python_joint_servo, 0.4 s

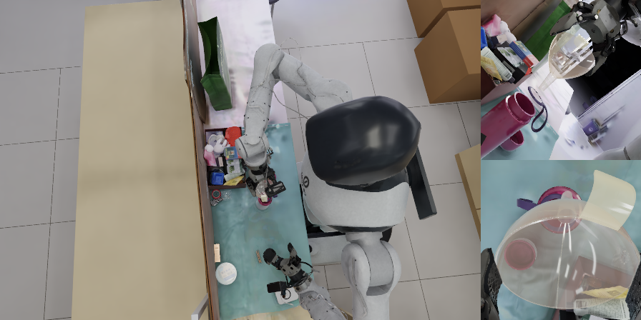R joints -15 -36 5 -128 -22 -35 58, 229 -46 287, -17 50 -85, 94 35 1, 91. L joints 73 -22 -5 -97 43 -46 70, 208 180 284, 51 -81 28, -64 -14 76, 110. Camera 342 167 1489, -3 -27 -96, -99 10 0
right.servo_j([-0.269, -0.632, 0.087, -2.237, -0.377, -0.618, 1.019])
right.gripper.move(0.091)
left.servo_j([1.282, -0.391, -0.089, -1.693, 0.743, -0.794, 1.230])
left.gripper.move(0.110)

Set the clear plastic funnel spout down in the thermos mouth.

right.servo_j([-0.222, -0.694, 0.065, -2.249, -0.322, -0.568, 1.164])
right.gripper.move(0.050)
left.servo_j([1.286, -0.384, -0.089, -1.684, 0.758, -0.800, 1.250])
